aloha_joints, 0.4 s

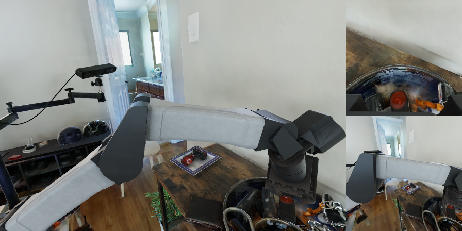R joints -21 149 136 -43 -24 -38, 580 -180 62, 64 19 -75, 38 -92 9, 42. Camera 194 -357 410, 41 86 -31, 89 -45 -8
[-0.374, 2.593, 2.376, -0.749, -0.420, -0.669, 0.57]

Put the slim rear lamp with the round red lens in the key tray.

[-0.384, 2.579, 2.336, -0.738, -0.497, -0.774, 0.57]
